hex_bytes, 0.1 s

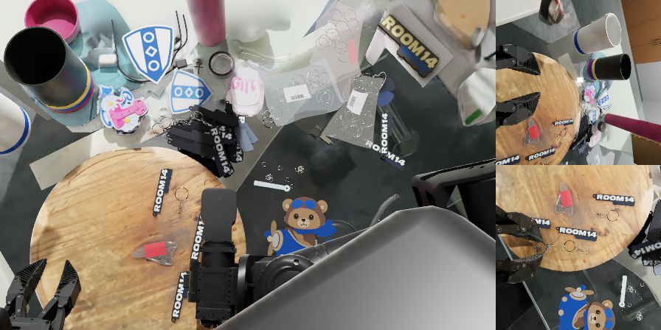R -52 913 -24, -6 100 0, 100 6 -3, 24. L -299 848 -2, 4 67 74, 100 0 -6, 32. Camera 972, 0 98 18, 100 0 0

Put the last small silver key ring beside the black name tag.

7867AE82E80E80F7CED0E800800800800800800A41
